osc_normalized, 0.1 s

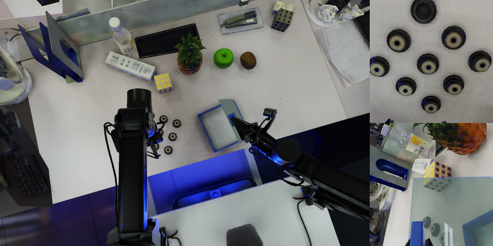R 334 -56 163, 82 51 -25, 6 -52 -85, 8. L 370 214 143, -2 0 -100, 99 11 -2, 31. Camera 274 132 882, 13 -4 -99, -26 -96 1

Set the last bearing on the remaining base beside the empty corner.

[-0.006, 0.051, -0.034, -0.111, -0.019, 0.000, 1.00, 0.000, 0.000, 0.000, 0.000, 0.000, 0.000, 0.28]
